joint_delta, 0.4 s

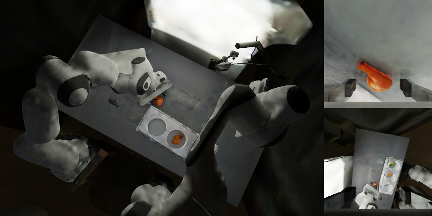R joints -23 -13 9 -111 11 94 109, 471 -332 483, -4 18 -98, -99 -17 1, 77. L joints 11 41 -30 -125 -28 150 -9, 460 7 21, -26 -49 -83, 90 -44 -3, 77. Camera 212 -154 1340, 16 9 -98, 48 -88 0

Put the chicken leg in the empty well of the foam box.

R500500500500500500500501 L501502497496498520515501
